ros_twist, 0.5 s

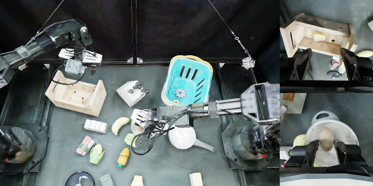R 87 -32 39, 12 28 -95, -36 -88 -31, 35. L 265 214 170, -25 17 -95, -9 -98 -15, 62. Camera -160 -5 850, 44 -2 -90, -1 -100 1

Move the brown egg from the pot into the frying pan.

right_twist: {linear: {x: -0.026, y: -0.083, z: 0.121}, angular: {x: -0.18, y: 0.10, z: -0.09}}
right_gripper: {position: 0.000}
left_twist: {linear: {x: 0.000, y: 0.000, z: 0.000}, angular: {x: 0.00, y: 0.00, z: 0.00}}
left_gripper: {position: 0.062}
